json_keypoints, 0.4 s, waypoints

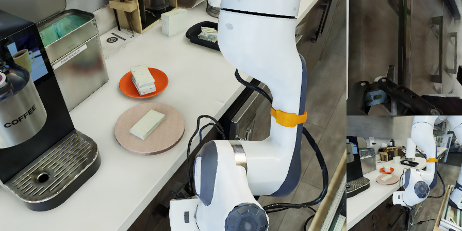R 355 250 81, 53 -32 -79, -84 -4 -55, 88. Camera 108 590 790, 47 -56 -68, -79 -61 -5
{"arm": {"points": [291.4, 288.8, 175.6, 400.1, 252.6, 110.8, 309.4, 247.8, 51.8]}}

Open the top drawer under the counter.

{"arm": {"points": [297.5, 288.3, 167.8, 405.8, 251.7, 102.6, 315.0, 247.2, 44.0]}}
